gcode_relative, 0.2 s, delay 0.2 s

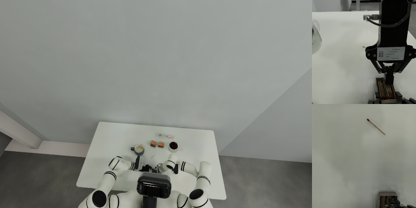R 241 -56 25, 2 28 -96, -100 8 0, 2. L 251 -17 16, -6 -78 -62, -100 8 1, 31. Camera -43 -13 1319, 62 -3 -79, -1 -100 3

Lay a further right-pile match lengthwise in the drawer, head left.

T1 G91 G1 X0.3 Y-0.1 Z-0.1 A0.0 B0.0 C0.0 S16.6
T2 G91 G1 X0.0 Y0.0 Z0.0 A0.0 B0.0 C0.0 S29.8
